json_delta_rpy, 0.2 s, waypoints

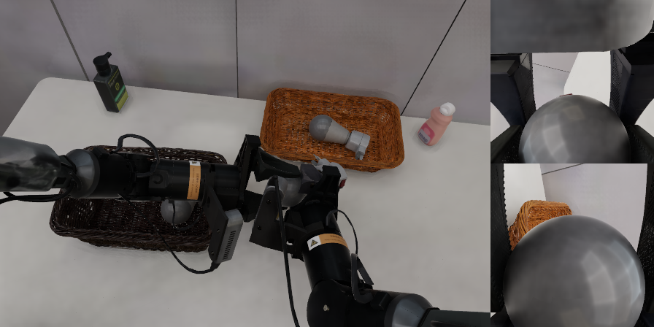R 307 -102 182, 92 21 -33, 37 -15 92, 50. L 290 -76 193, 22 -94 -26, -35 17 -92, 58. Camera 0 -57 675, 56 8 -83, 15 -99 0

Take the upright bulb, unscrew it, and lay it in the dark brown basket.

{"right": {"grip": 0.09}, "left": {"grip": 0.52}}
